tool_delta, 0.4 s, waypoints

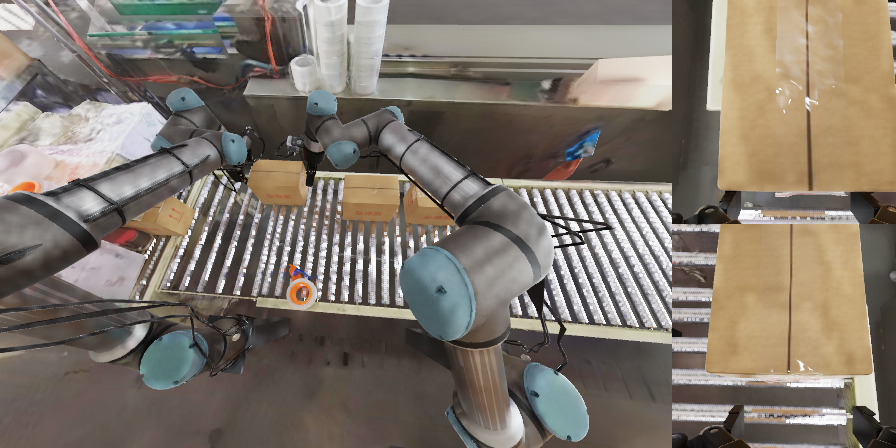R -125 618 472, -25 97 2, 7 0 100, 88. L -367 622 490, 15 99 -2, -8 -1 -100, 88. Camera 740, -3 92 39, 100 4 0

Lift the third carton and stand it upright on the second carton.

R500500500500501500500 L508499499500501499500
